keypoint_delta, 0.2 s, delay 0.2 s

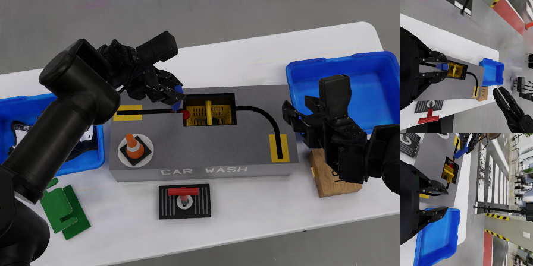R 222 873 412, -19 67 72, 97 0 25, 42. L -53 897 455, 55 82 17, 27 2 -96, 24. Camera 1118, 0 93 36, 100 0 0

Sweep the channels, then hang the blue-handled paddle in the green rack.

R500500500495500499504500501 L526477500496498523509499476
